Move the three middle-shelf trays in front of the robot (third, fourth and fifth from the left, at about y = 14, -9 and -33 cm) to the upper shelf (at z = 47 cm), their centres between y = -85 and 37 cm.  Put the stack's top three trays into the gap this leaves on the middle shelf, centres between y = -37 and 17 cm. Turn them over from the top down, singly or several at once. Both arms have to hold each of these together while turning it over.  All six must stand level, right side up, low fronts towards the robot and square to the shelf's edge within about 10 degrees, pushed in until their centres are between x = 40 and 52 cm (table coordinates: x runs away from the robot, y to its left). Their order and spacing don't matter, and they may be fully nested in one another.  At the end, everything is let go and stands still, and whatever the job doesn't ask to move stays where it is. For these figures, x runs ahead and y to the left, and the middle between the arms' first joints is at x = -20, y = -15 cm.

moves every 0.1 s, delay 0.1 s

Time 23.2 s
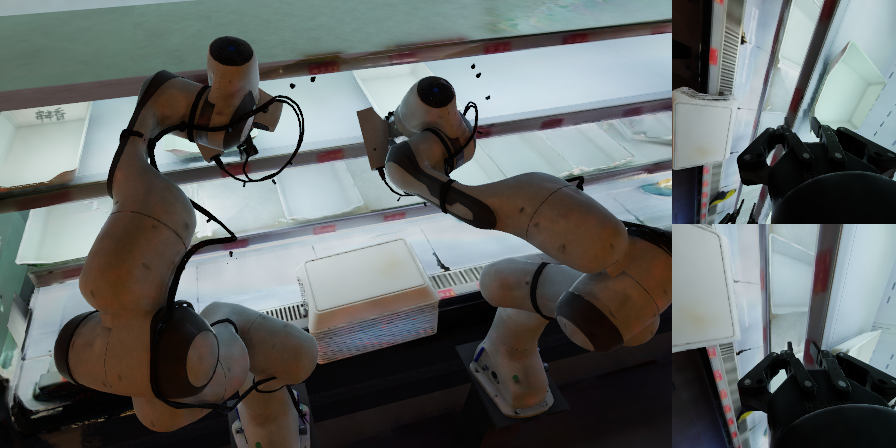C542 R530671502484579559476439575036e610640368 L444652480485586548448452570048e436636336

R493547483497501502500 L506520493490487489500
R494548484497501502500e499512489 L506520493490486489500
R493550484497501502500 L506520493490485488500
R491555484 L506521492489483486500
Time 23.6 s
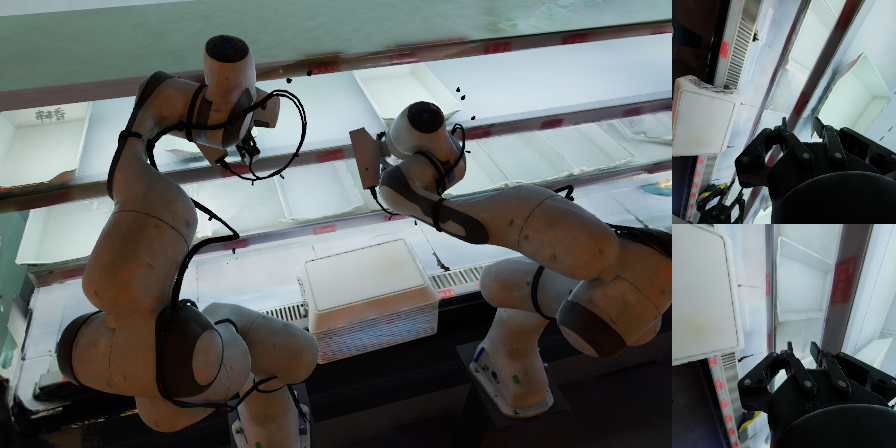C542 R526682500483578560476438574036e610641367 L444654478487589544437458565051e438636336

R495545486497501501500 L506519494490486489500
R494546491497501501500 L506519494490486488508
R492548496497501501500 L507519493489484487508
R489551499496501502500 L507520492489484487507
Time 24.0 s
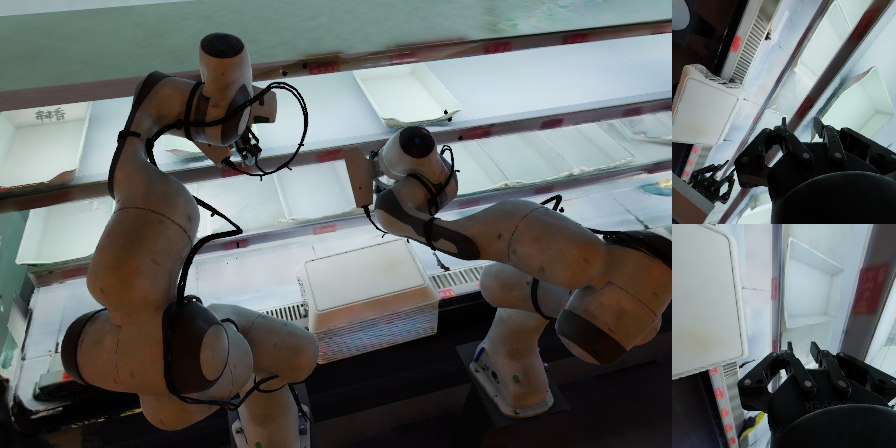C542 R522692498482577562476436573036e608642366 L443655476489591540426465558056e439635337

R487555508495501501500 L506520491489483486500
R486556517494502501500 L506520491489482486500
R485554523493502501500 L506519491489482486500e512489510
R484553528492502501500 L506519491489482486509
